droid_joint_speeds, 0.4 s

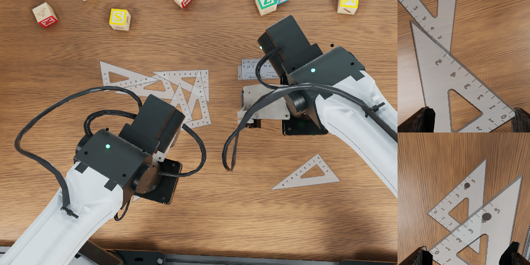R joints 32 103 70 -53 1 -61, 285 -75 68, 6 2 -100, 100 4 6, 54. L joints -28 74 43 -60 0 -13, 160 165 74, -4 2 -100, -25 -97 -1, 54. Camera 139 2 851, 13 11 -99, 3 -99 -11

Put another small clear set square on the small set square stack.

[0.00, 0.12, -0.14, 0.26, -0.02, 0.00, 0.51, -0.09, 0.12, 0.05, 0.04, 0.01, 0.44, 0.52]
